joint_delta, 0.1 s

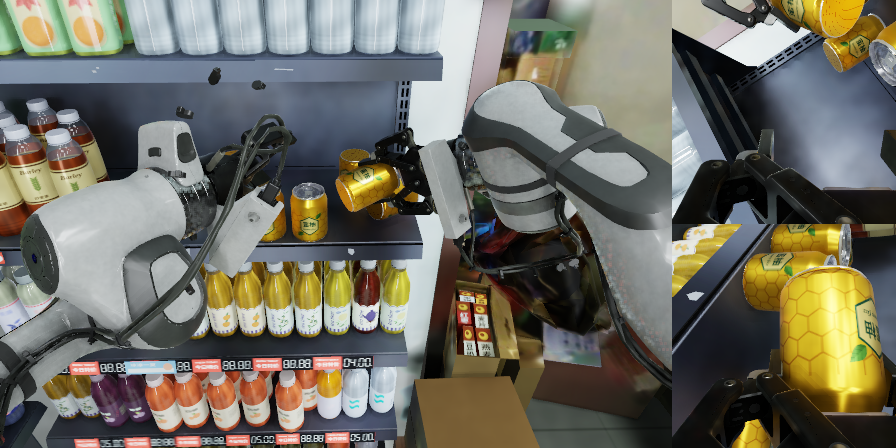R joints 30 -13 -10 -110 60 128 13, 536 67 116, 28 86 -44, 18 40 90, 65. L joints -23 -57 8 -151 -20 177 -32, 448 198 190, 93 -34 -14, 7 54 -84, 82. Camera -108 2 474, 81 16 -57, 19 -98 0

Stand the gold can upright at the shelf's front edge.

R514483491480482507181460 L499500502502501499501500
